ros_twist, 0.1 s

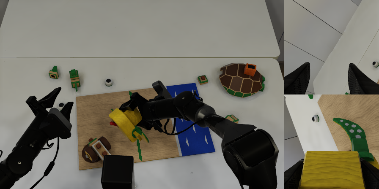R 341 38 152, 23 76 -61, -30 -55 -78, 60. L 275 208 316, 95 -30 -10, -24 -51 -82, 45. Camera -239 -34 1082, 58 3 -82, 6 -100 0

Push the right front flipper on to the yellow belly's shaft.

right_twist: {linear: {x: -0.015, y: -0.119, z: -0.017}, angular: {x: -0.37, y: -0.38, z: -0.10}}
right_gripper: {position: 0.019}
left_twist: {linear: {x: 0.050, y: 0.097, z: 0.068}, angular: {x: -0.09, y: -0.29, z: 0.39}}
left_gripper: {position: 0.046}
